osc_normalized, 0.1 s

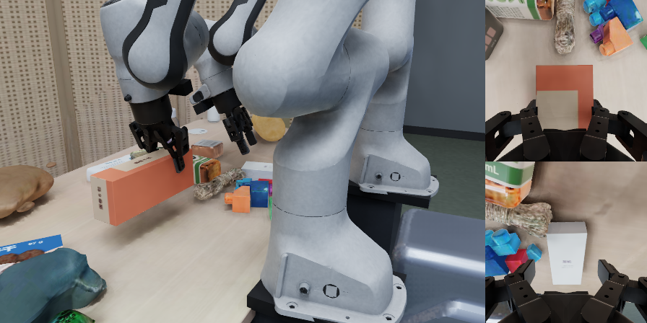R 306 -143 88, -41 -10 -91, 24 -97 0, 76. L 344 148 126, -3 -26 -96, -100 7 1, 51. Camera -192 812 424, 45 -83 -33, -88 -48 0

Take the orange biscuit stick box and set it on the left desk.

[0.000, 0.000, 0.000, 0.000, 0.000, 0.000, -0.79, -0.001, 0.001, -0.018, 0.000, 0.000, 0.000, -0.19]
